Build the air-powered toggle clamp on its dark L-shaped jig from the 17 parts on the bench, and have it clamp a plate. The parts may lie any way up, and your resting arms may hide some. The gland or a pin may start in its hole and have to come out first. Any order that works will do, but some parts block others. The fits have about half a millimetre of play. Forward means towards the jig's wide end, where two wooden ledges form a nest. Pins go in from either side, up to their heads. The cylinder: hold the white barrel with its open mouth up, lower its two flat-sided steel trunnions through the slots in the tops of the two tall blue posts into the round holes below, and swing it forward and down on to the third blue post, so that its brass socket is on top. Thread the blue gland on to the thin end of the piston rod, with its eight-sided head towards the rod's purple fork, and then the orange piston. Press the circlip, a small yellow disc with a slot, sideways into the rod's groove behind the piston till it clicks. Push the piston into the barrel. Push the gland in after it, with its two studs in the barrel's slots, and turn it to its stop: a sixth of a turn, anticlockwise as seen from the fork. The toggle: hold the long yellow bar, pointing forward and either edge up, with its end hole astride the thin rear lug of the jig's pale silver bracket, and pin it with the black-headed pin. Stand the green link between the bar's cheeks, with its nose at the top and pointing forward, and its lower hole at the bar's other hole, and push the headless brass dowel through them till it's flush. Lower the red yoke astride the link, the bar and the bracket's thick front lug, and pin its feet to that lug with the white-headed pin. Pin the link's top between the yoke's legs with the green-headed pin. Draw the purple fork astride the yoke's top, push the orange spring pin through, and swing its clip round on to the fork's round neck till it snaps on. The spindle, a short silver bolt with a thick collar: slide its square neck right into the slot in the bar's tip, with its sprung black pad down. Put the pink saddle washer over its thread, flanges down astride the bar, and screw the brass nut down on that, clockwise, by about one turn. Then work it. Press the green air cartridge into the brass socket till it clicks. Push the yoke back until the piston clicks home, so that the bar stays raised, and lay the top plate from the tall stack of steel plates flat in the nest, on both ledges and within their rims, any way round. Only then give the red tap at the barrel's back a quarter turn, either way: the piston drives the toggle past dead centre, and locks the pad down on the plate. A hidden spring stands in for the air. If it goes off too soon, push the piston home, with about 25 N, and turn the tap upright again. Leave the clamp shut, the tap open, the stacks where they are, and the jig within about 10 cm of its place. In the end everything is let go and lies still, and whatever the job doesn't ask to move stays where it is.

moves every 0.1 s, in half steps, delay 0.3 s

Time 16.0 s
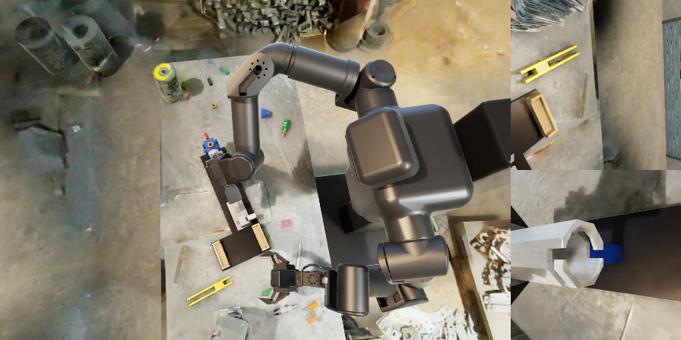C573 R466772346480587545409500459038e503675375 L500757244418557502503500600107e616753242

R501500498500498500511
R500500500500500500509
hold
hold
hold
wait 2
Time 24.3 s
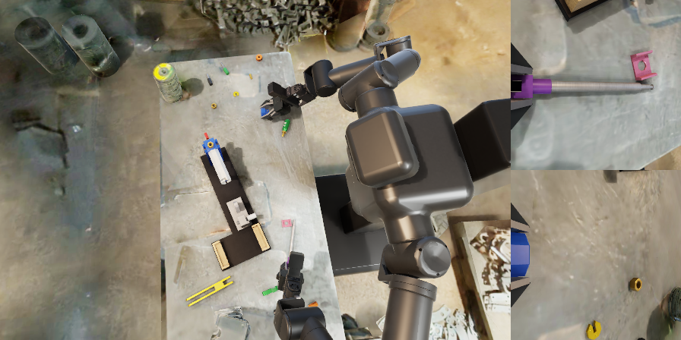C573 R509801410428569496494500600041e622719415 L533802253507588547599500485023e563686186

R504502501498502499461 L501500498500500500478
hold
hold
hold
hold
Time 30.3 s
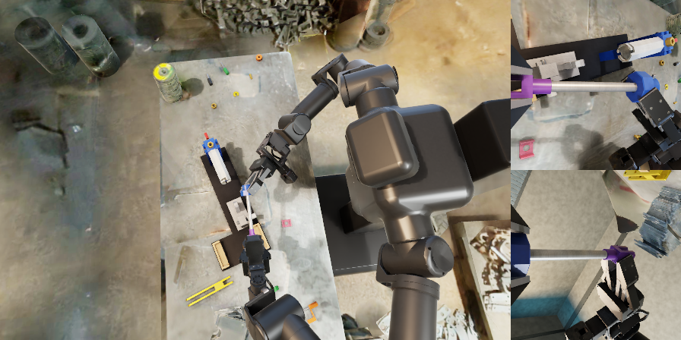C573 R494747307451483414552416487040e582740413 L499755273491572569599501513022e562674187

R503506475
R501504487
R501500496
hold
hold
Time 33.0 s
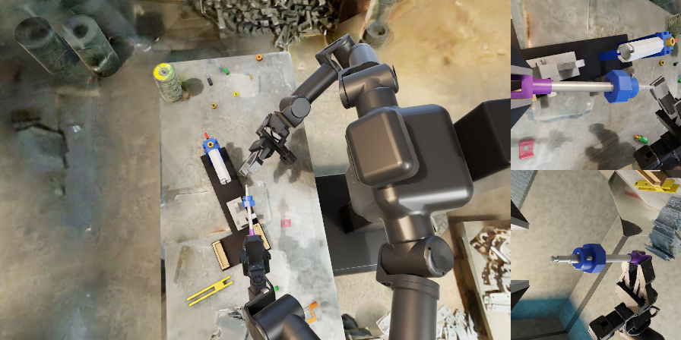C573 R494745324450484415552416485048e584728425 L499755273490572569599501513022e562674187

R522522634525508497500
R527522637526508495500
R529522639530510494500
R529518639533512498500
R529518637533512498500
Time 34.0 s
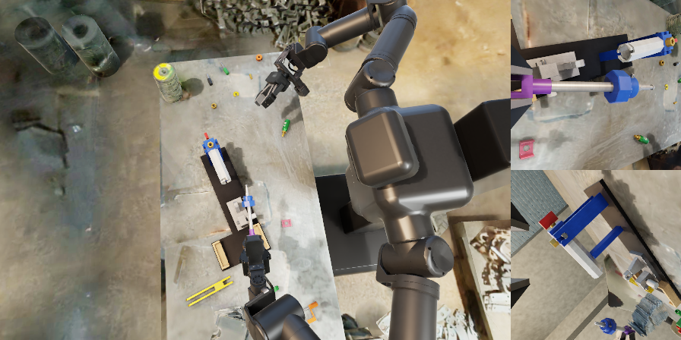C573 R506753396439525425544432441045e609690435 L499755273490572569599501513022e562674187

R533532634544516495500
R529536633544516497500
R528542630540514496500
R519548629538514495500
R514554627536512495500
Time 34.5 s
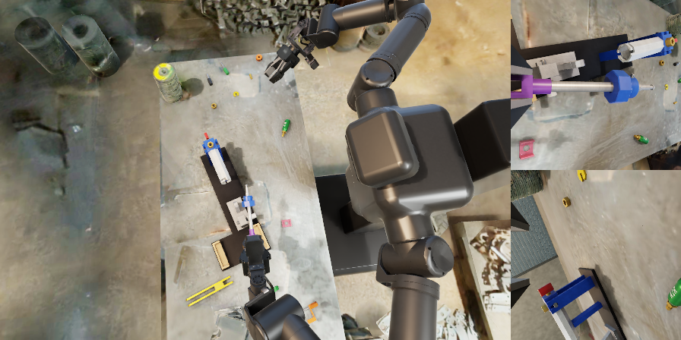C573 R514762430433553448533459415045e616684432 L499755273490572569599501513022e562674187

R505558622531510497500
R500564620527510497500
R492566610522508498500
R486562604518506498500
R483554585511504498500
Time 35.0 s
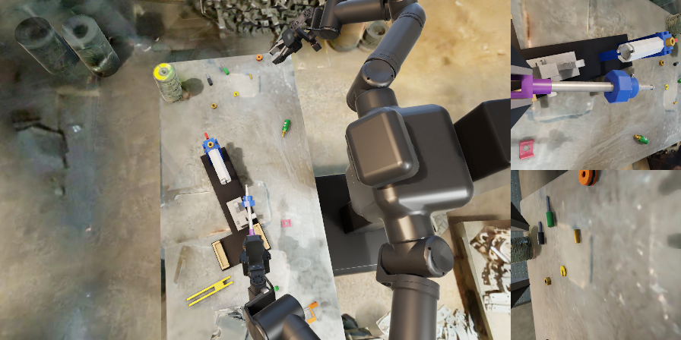C573 R518774460431567473523486404045e613686433 L499755273490572569599501513022e562674187

R484546571509502499500
R478534536
R473528509
R480514497
R492502499
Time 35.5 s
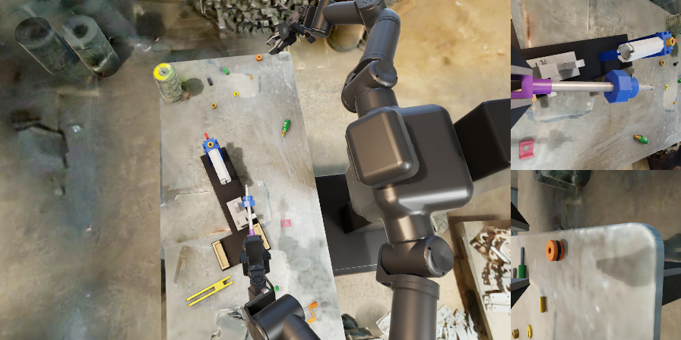C573 R515789485431571487518499402045e597698438 L499755273490572569599501513022e562674187

R499500502
hold
R489510500500498500500
R479520499499494502500
R472522496501492503500
R471524498501494503500
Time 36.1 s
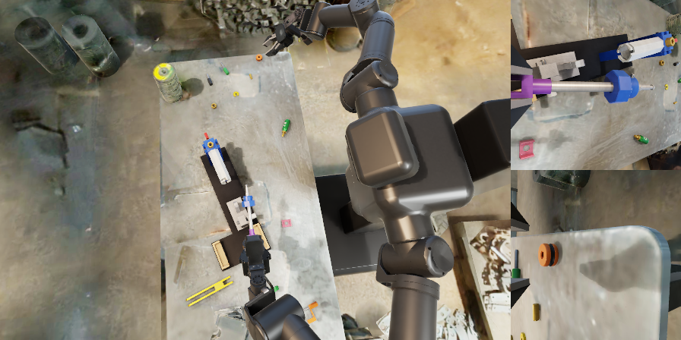C573 R513793485431571487519500402045e592702438 L499755273490572569599501513022e562674187

R470524495
R470524495
R474520495
R481518495
R484514496
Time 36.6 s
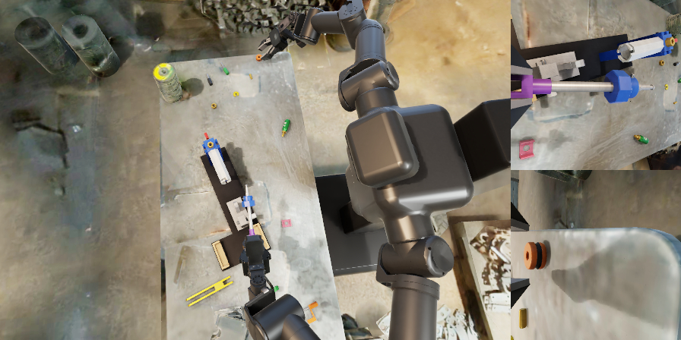C573 R506799484431571484523500403045e585709436 L499755273490572569599501513022e562674187

R489514496
R494508498
R500504500
R502502501500500500460
R502502501500500500460
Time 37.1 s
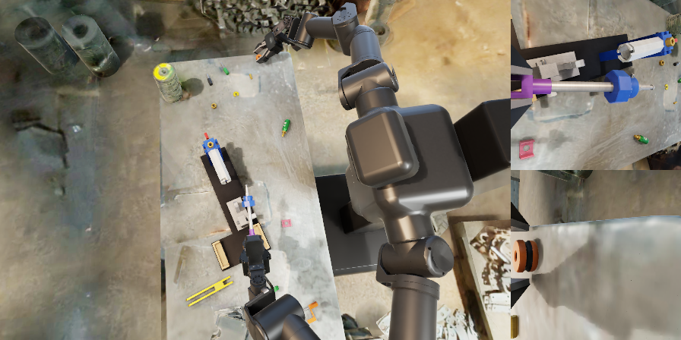C573 R502802483431570483523500403045e580713435 L499755273490572569599501513022e562674187

R503502499500500500468
R503502499500500500472
R503502499500500500472
R502502501500500500472
hold
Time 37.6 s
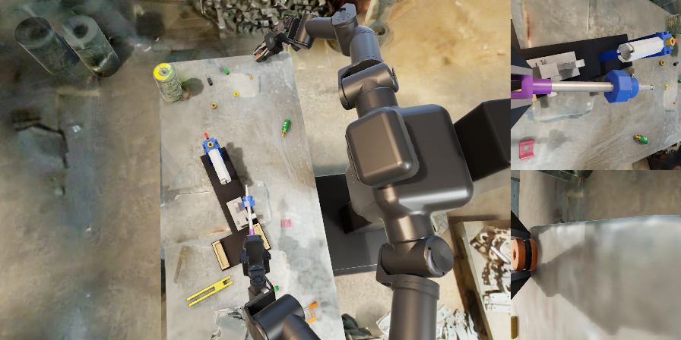C573 R502802483431570483523500403030e580714434 L499755273490572569599501513022e562674187

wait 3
R501486498
R501468498
R500454496
R499454491499498497490
R500452466497498497490
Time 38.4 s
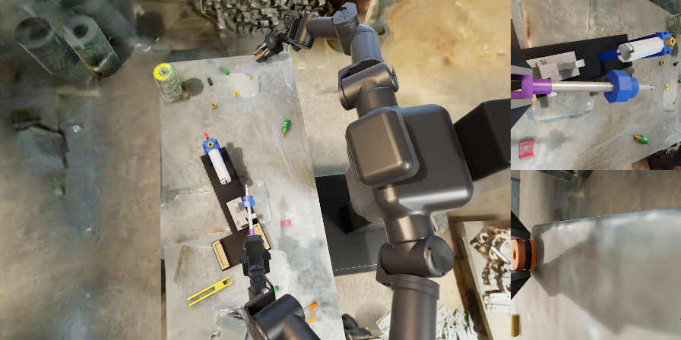C573 R502801483430570483523500403030e582712435 L499755273490572569599501513022e562674187

R497446445494500498490
R497436418489498496490
R496424404484500496490
R490418396480500497490
R487420394478500496490
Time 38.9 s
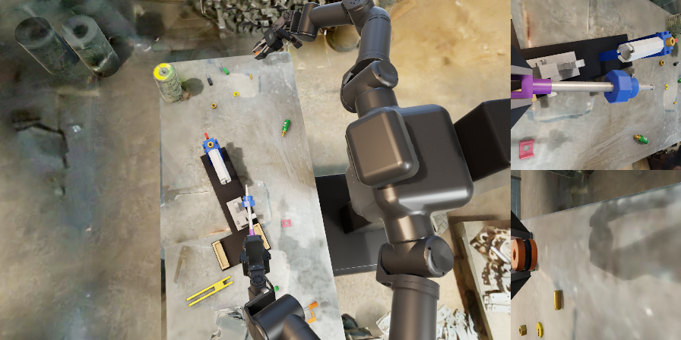C573 R501788474431570481523496403030e590697439 L499755273490572569599501513022e562674187

R484424391474500496490
R483428387469500497490
R484436385465502495490
R483440382462502494490
R483448380460500493490
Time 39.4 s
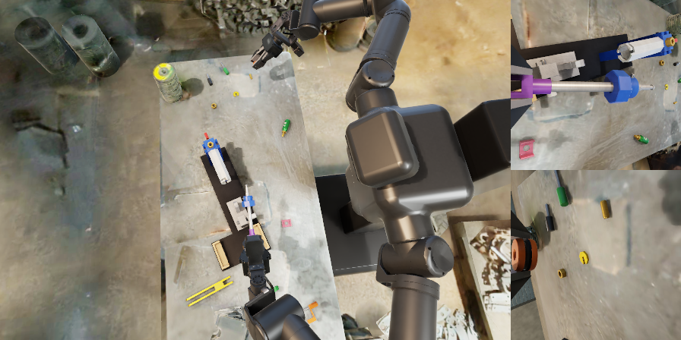C573 R499769447434567467520474406030e601686438 L499755273490572569599501513022e562674187

R481454380460500493490
R483462376458502493490
R482466371458500493490
R488476369460500491490
R490478368460500491490
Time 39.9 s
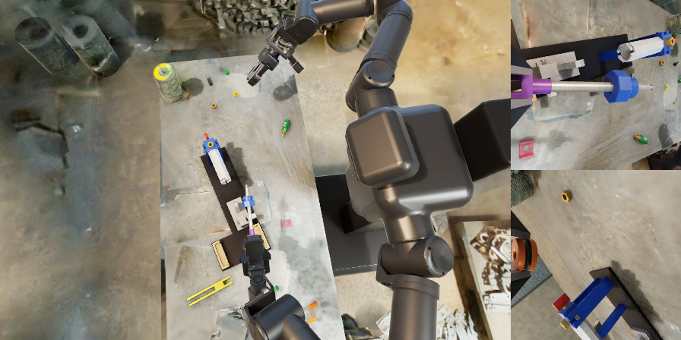C573 R495756417436555446515440422030e602686438 L499755273490572569599501513022e562674187

R493480367464500495490
R493484367466500494490
R496486364468498494490
R497486366472498496490
R500486365476498495490
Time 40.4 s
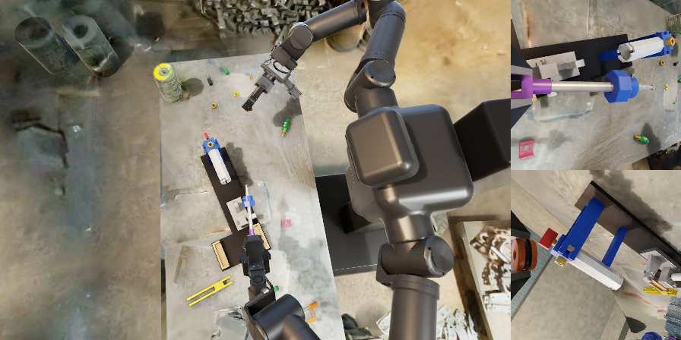C573 R491749384437536431508415448030e597690439 L499755273490572569599501513022e562674187

R500486363479498494490
R504486365482498495490
R507486368486498497490
R509490386489496496490
R513494402493494495490
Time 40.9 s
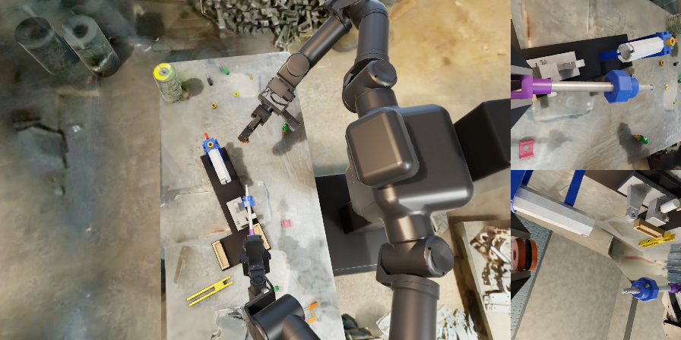C573 R489745351437522426505405468030e581692440 L499755273490572569599501513022e562674187

R512498417497496497490
R515500420497494497490
R515504437
R513508454
R509508476
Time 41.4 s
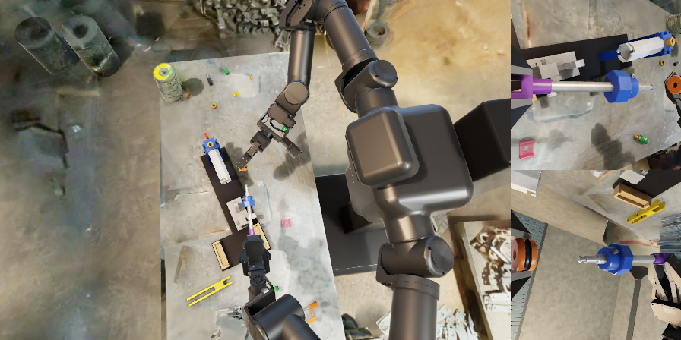C573 R488743327437517424503403476030e545683435 L499755273490572569599501513022e562674187

R507502488
R503498497
R503498497
hold
hold
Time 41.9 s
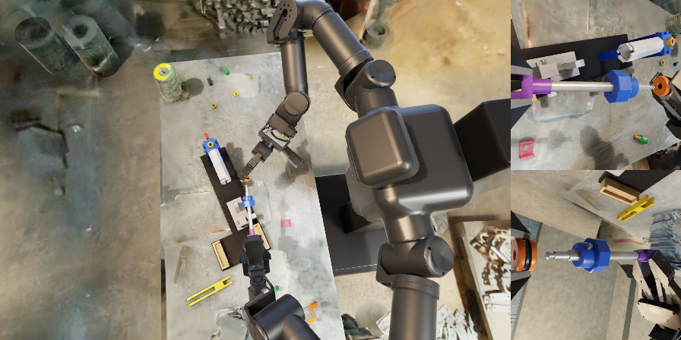C573 R490744320438517423503403476030e534684428 L499755273490572569599501513022e562674187

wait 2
R503500497500502500490
R503502497500504500490
R505502491
R505502487
R503502486
R503504486
R502504484
R503504482
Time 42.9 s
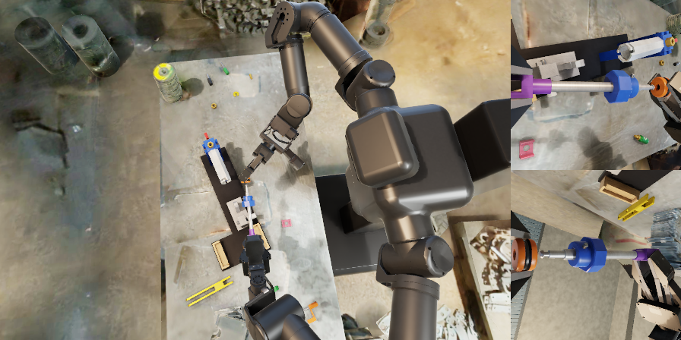C573 R490744319437517424502403476030e533685427 L499755273490572569599501513022e562674187

R502502488
R502500494
hold
hold
R502502488
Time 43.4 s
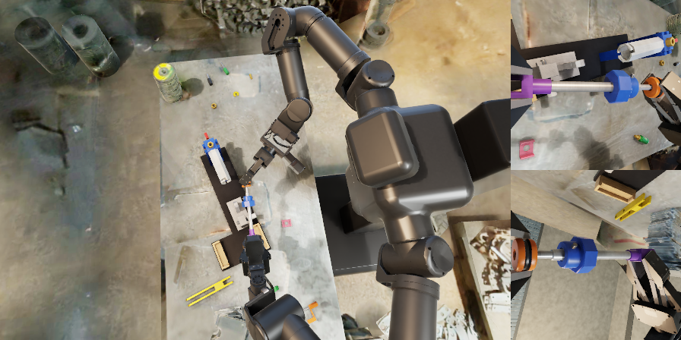C573 R491745315437517424502403476030e529687424 L499755273490572569599501513022e562674187

R503504480
R505504476
R504504478
R503502486
R502500494
hold
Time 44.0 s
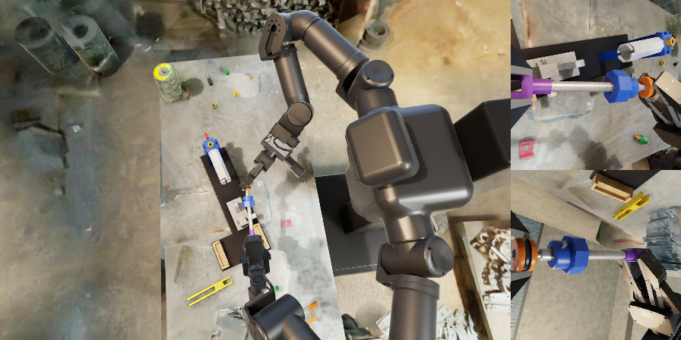C573 R491746312437517424502403476030e526689421 L499755273491572569599501513022e562674187

hold
R499500497500500500514
R499500497500500500511
R501500498500500500509
hold
hold
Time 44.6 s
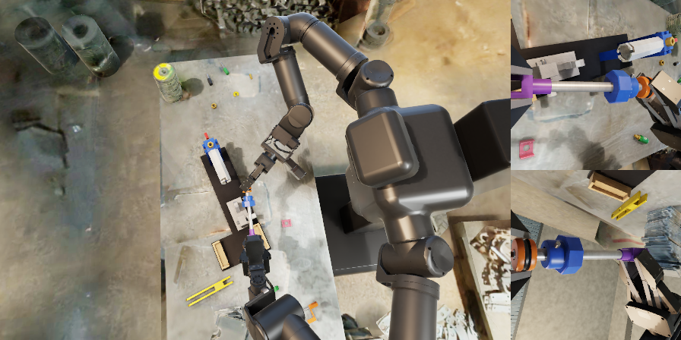C573 R492746311437517424502403476034e525689420 L499755273491572569599501513022e562674187

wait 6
R497494525
R493490547
R485490567
R487494574503504499500
R481510595507508492500
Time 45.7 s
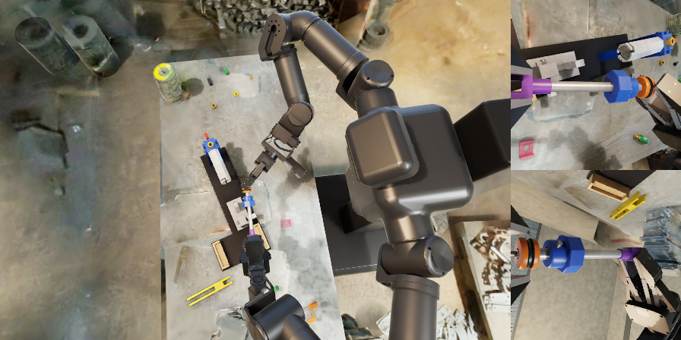C573 R492745313438517424502403476039e529688422 L499755273491572569599501513022e562674187

R480520610509510486500
R476520613510514485500
R475516606509516482500
R471516617512520475500
R471518632518522468500
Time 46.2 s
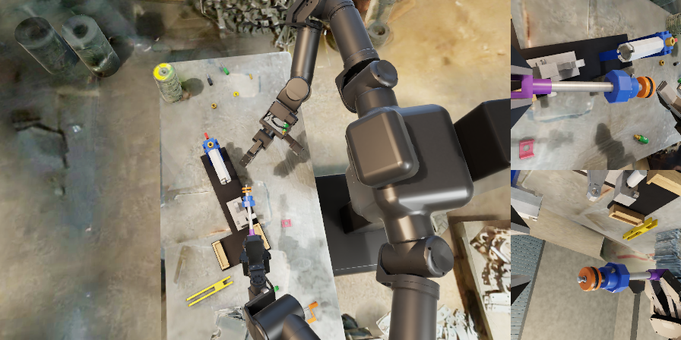C573 R491748332438526426494404471039e553684438 L499755273491572569599501513022e562674187

R477524635522524464500
R478528631526524461500
R481528623526524459500
R483528620525524456500
R483532613525524456500
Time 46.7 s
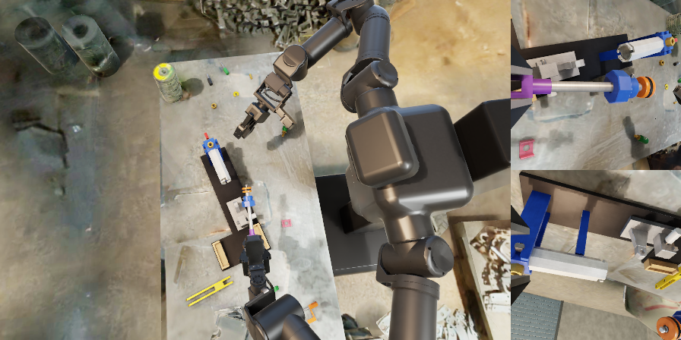C573 R486757365440559445458419459039e586696440 L499755273491572569599501513022e562674187

R480534614527524457500
R484540616527524457500
R483542620527524457500
R483548620524522460500
R484554620520520463500
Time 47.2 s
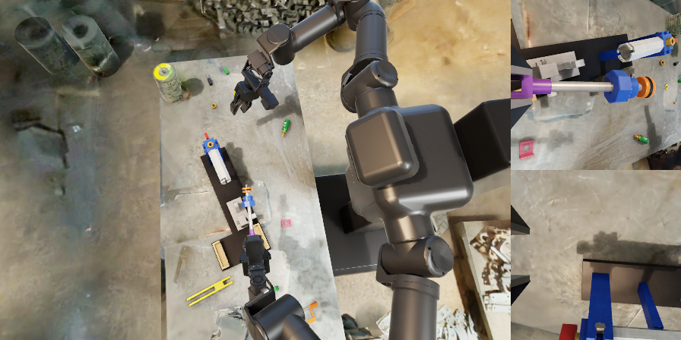C573 R484766393462588471423452457039e581692441 L499755273491572569599501513022e562674187

R492558612518516470500
R493556604516512476500
R495550586509508482500
R495542575509506488500
R501540543505504493500
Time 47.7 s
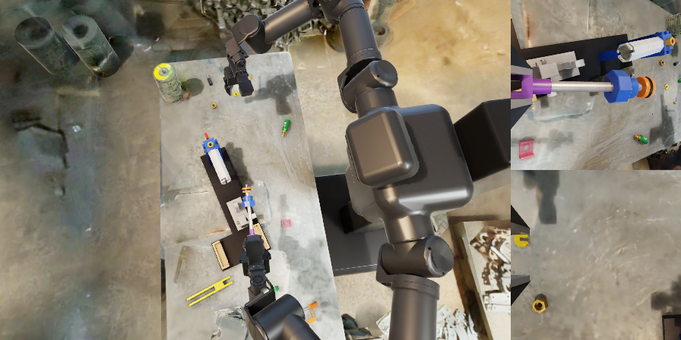C573 R480780425493600496406492468039e559685440 L499755273491572569599501513022e562674187

R503538514
R505522504
R505508504
hold
hold
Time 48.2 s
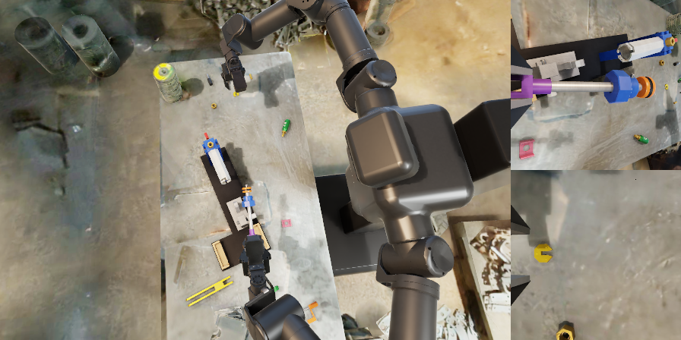C573 R479789436501600500404500471039e547683435 L499755273491572569599501513022e562674187

hold
R499520502
R499538502499498502500
R504550501
R505554504
R506546502
R507538505
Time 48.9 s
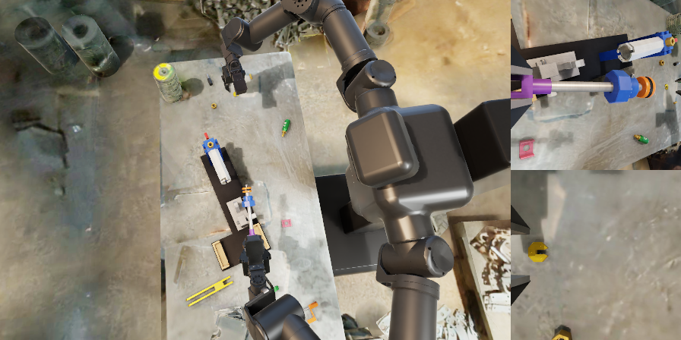C573 R479795436499600499405499470039e544684434 L499755273491572569599501513022e562674187

R504528501
R504524501
R502514501
R501504503
R499500502500498500461
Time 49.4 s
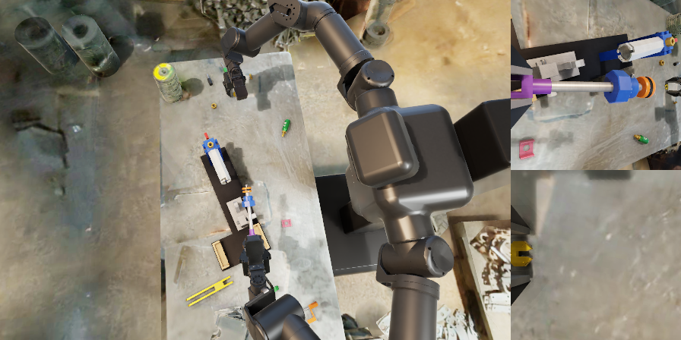C573 R479804436500600499405500470039e538688430 L499755273491572569599501513022e562674187

R500500500500498500461
R501502498500500500473
R501502498500500500477
R501502498500500500477
R503502497500500500477
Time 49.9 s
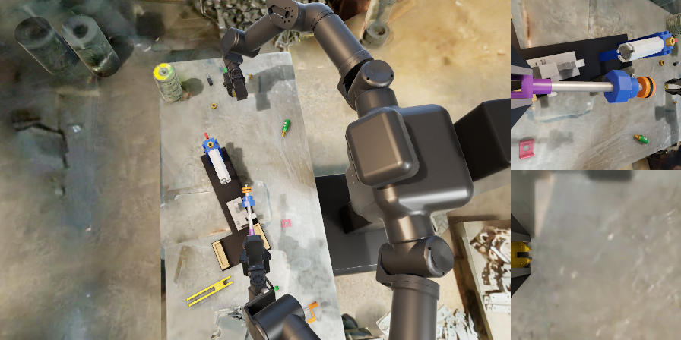C573 R479805437500600499405500470025e537688429 L499755273491572569599501513022e562674187

R503502497
R503502497
hold
hold
hold
hold
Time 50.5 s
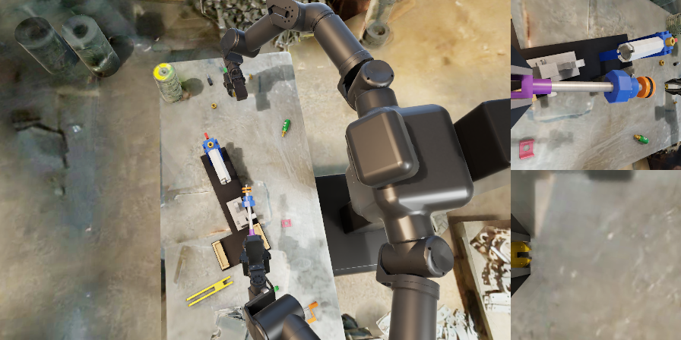C573 R479805437500600500405500470025e537688429 L499755273491572569599501513022e562674187

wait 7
R503478499
R503456499
R494440476497498503490
R494438448492494505490
R496434415484488509490
R498428397478486513490
R497426383468480518490
R496428385462474520490
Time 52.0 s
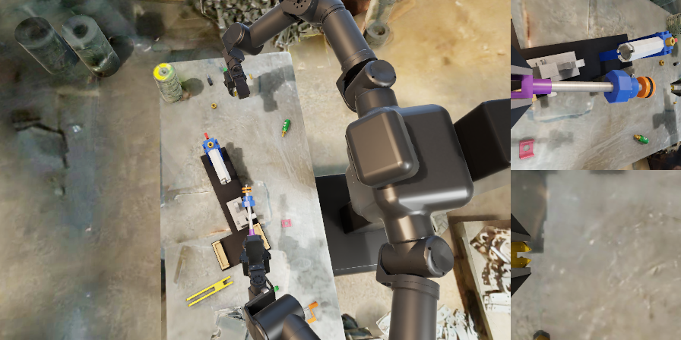C573 R481794429500600496406498466025e545684434 L499755273491572569599501513022e562674187

R498432388460472521490
R499436389458470520490
R502442394458468520490
R500448397457468522490
R503454403458468520490
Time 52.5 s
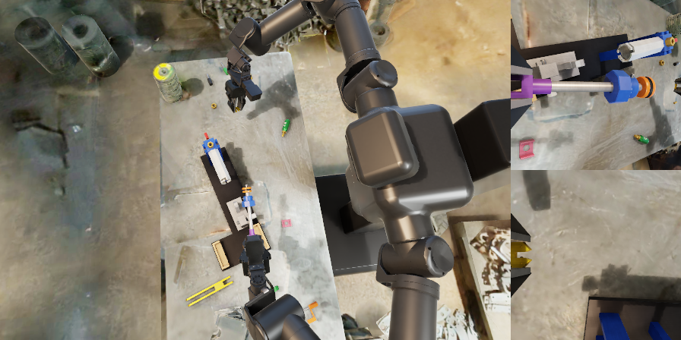C573 R482779403490594468416475452025e557684439 L499755273491572569599501513022e562674187

R508462405459468517490
R508464400459468517490
R510466395461468519490
R510464388461468519490
R510462382461468517490
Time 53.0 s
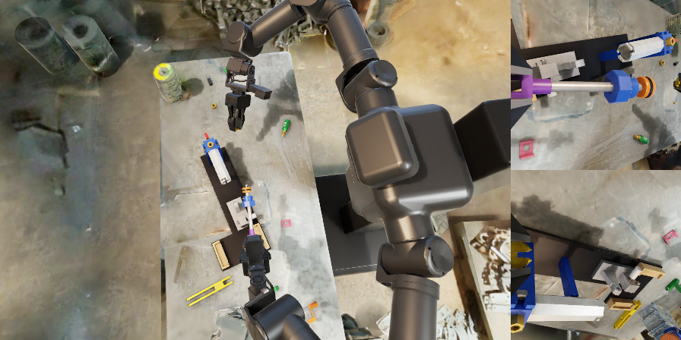C573 R483764371490566426442435450025e547682435 L499755273491572569599501513022e562674187

R509462379466472515490
R510462378471476515490
R510464384476480512490
R511466391481484510490
R508474411487490506490
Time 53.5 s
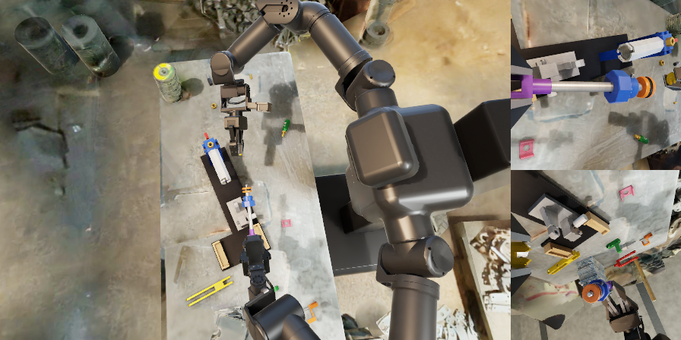C573 R486753341504536407467412465025e530683424 L499755273491572569599501513022e562674187

R508480424492492503490
R503492446497496503490
R505502459
R503504480
R501500492
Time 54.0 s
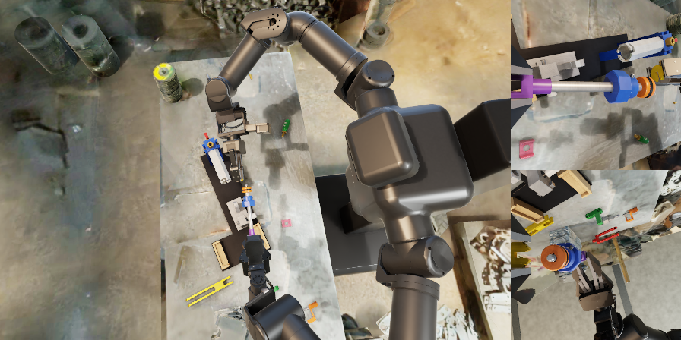C573 R488747317512524404476407474025e521684416 L499755273491572569599501513022e562674187

R496498499
R496498499
R496498499
R496498499
R496498499
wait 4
R501500498500502500490
R504500495500504500490
R508500495
R510500497500502500490
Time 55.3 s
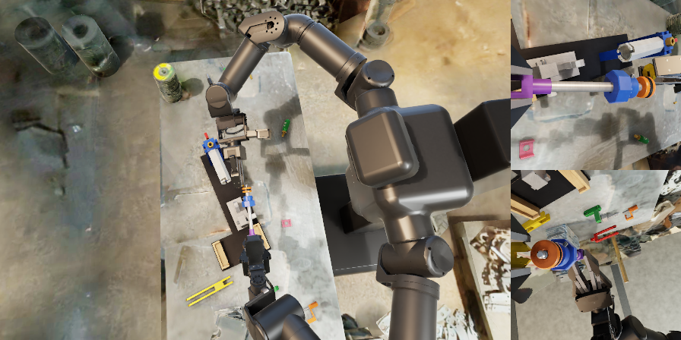C573 R488747313512524404476407474025e519684414 L499755273491572569599501513022e562674187

R511498500
R516496502
R516496502
R516496502
R518496503
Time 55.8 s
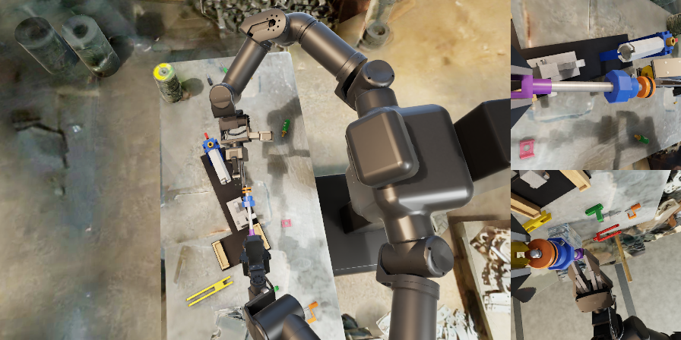C573 R490747312510524403476406474025e521684415 L499755273491572569599501513022e562674187

R519494501
R522494500
R523494500498496499490
R522496500497494497490
R518496498
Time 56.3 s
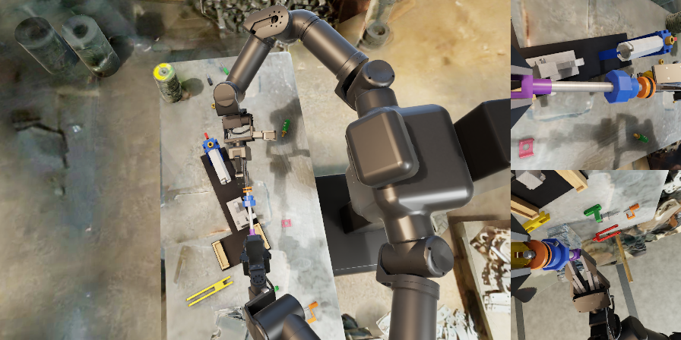C573 R492746313509525403476406474025e522684418 L499755273491572569599501512022e562674187

R513498499
R506500500
R506500500
R506500500
R506500500
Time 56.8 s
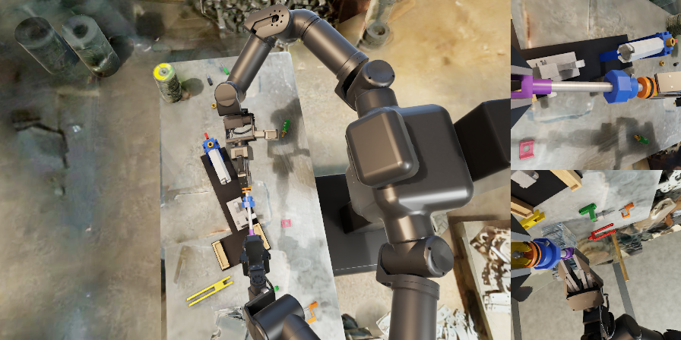C573 R494746313511524403476406475025e523684418 L499755273490572569599501513022e562674187

R506502500
R504502500
R504500500
R504500500
R504500500
R504500500
R504500501
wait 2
R502500501500500500514
R502500501500500500511
R502500501500500500509
hold
R497502503
R495502502
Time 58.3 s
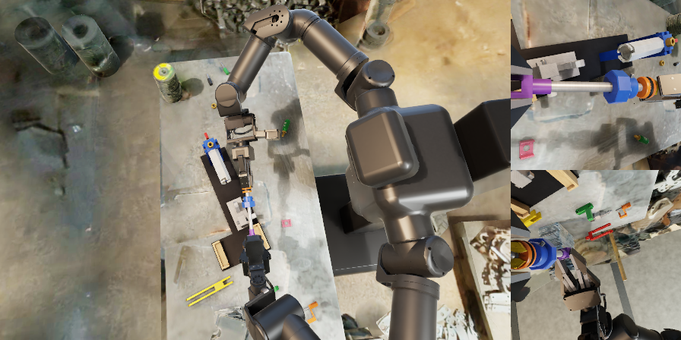C573 R495745312512523403475406475034e523684418 L499755273490572569599501513022e562674187

R495502502
R495502502
R495502502
R495502502
R496502500
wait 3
R495494524 L500504477496492500490
R493488547 L499506451490484503490
R480478559501504503500 L505506419485472505490
R472470556501506503500 L514504401483464506490
R451442545502516505520 L528500391482460508490
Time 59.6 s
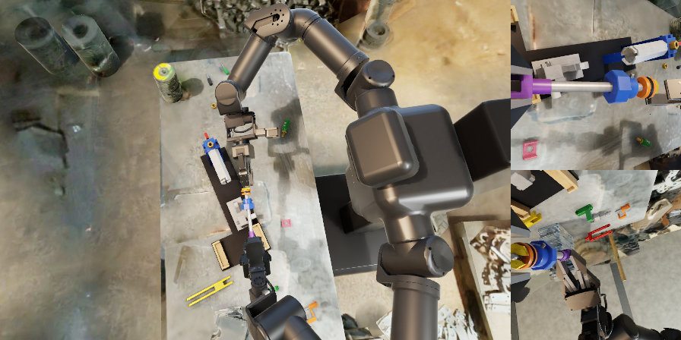C573 R495745316512523403475406474034e524683419 L499756269488573567599501517022e566675185

R430418533502524505520 L542496390482458508490
R420398519501532509514 L558498398486456510490
R419394510503538510500 L568502406488456510490
R434408500504544512500 L580524442489452513490
R446424495504550512500 L590546472489452513490
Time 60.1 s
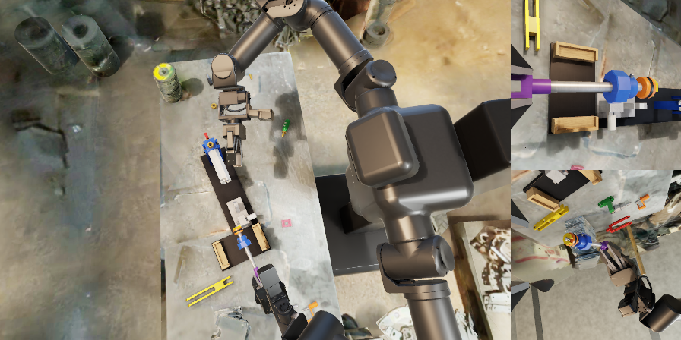C573 R483732327497525403474406476052e533679427 L506758241464582544587513548022e597689181

R477454487502546511500 L555556542491474512490
R497480484502540511500 L511558590492492510490
R517512483503536508500 L482540604494508511490
R527530485502534507500 L470526591494512511490
R542552484502530505500 L464516578491514512490
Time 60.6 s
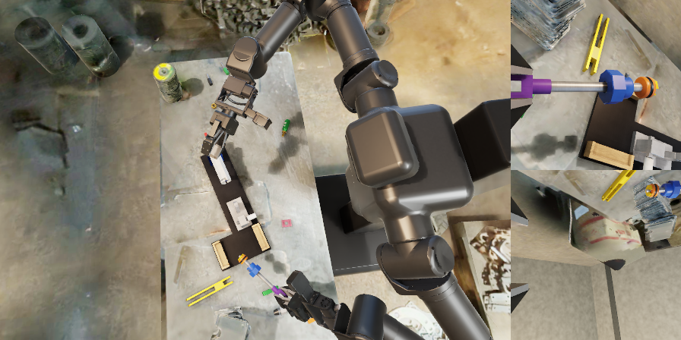C573 R467716328458527414474405482054e546677435 L521765231443580517563529572022e627708193

R549568484503528503500 L462510571489516511490
R558580483502526501500 L456504571489518513490
R561590485504522501500 L451502573487518517490
R570604486504520500500 L449498577484520520490
R571610486503520499500 L451496580481524521490
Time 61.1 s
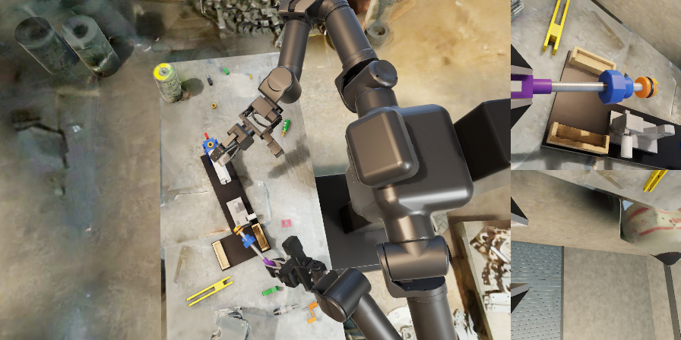C573 R471724326429524434478403489054e545679435 L514772252437576516565541564022e606718190

R571610486501518498500 L453492574479526522490e400512520
R566608489501516496500 L457490567478526524490
R553596496501512496500 L464486557481522521490
R541580498501510498500 L475488550484518515490
R527558502501508498500 L480492542490510509490
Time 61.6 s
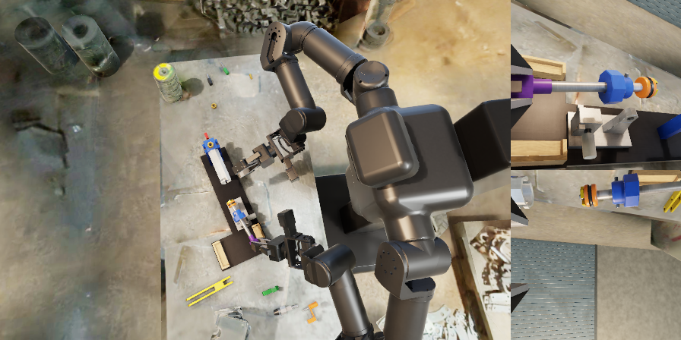C573 R486749325414521453481402491054e527701418 L500771272426565518566563541022e581728197

R522542500499506497500 L484496537
R509518499 L491498518
R503508499 L498498506
hold
hold
